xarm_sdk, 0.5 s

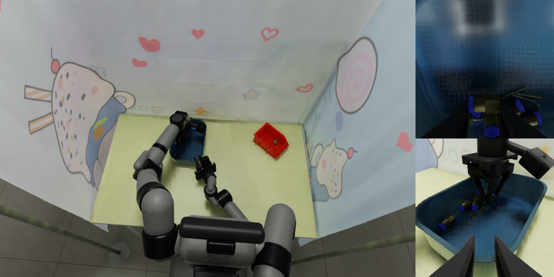R 412 104 76, 82 54 -18, 55 -84 0, 20. L 564 187 31, -3 1 -100, -99 13 3, 29. Camera -100 34 1182, 49 2 -87, 8 -100 2
right.set_servo_cartesian([411.9, 103.6, 75.8, 179.4, -79.6, 33.7])
right.set_gripper_position(191)
left.set_servo_cartesian([564.3, 187.5, 30.7, 178.5, 0.1, -97.2])
left.set_gripper_position(272)

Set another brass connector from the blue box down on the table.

right.set_servo_cartesian([407.2, 103.8, 67.2, 179.5, -77.8, 33.9])
right.set_gripper_position(194)
left.set_servo_cartesian([557.0, 140.6, 93.9, 178.7, 0.1, -103.8])
left.set_gripper_position(0)
